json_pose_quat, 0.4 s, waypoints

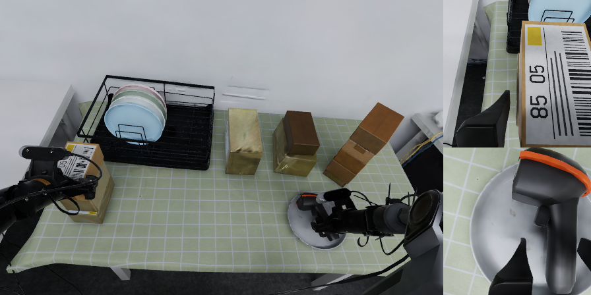R 258 -421 32, 34 8 -94, 18 -98 -2, 69. L 362 264 171, 64 -9 -76, -14 -99 0, 99. Camera 0 4 765, 60 -16 -79, -12 -99 11
{"right": {"position": [0.258, -0.421, 0.032], "rotation": [0.025, -0.981, -0.085, -0.175], "gripper": 0.069}, "left": {"position": [0.362, 0.264, 0.171], "rotation": [0.024, 0.936, -0.065, 0.344], "gripper": 0.099}}

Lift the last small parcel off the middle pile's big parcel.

{"right": {"position": [0.255, -0.423, 0.079], "rotation": [0.020, -0.980, -0.086, -0.176], "gripper": 0.070}, "left": {"position": [0.332, 0.268, 0.207], "rotation": [0.023, 0.935, -0.067, 0.348]}}
